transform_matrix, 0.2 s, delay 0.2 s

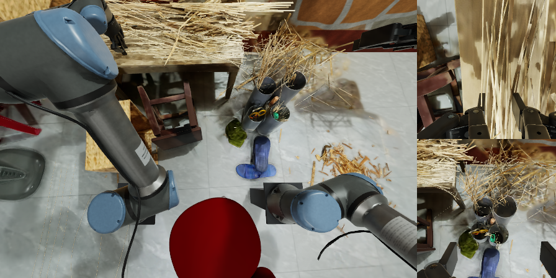R 375 -358 859, 51 2 -86, 2 -100 -2, 88. L 708 415 464, 0 -1 -100, 100 3 0, 31. Camera 82 14 1183, 24 -1 -97, 0 -100 1
right matrix: 0.860 0.019 0.510 0.375 0.008 -1.000 0.023 -0.358 0.510 -0.016 -0.860 0.859; gripper: 0.088
left matrix: -0.031 1.000 -0.004 0.708 0.999 0.031 -0.011 0.415 -0.011 -0.005 -1.000 0.464; gripper: 0.031

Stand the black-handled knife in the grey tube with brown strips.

left matrix: -0.007 1.000 -0.013 0.718 1.000 0.007 -0.016 0.417 -0.016 -0.013 -1.000 0.451; gripper: 0.001
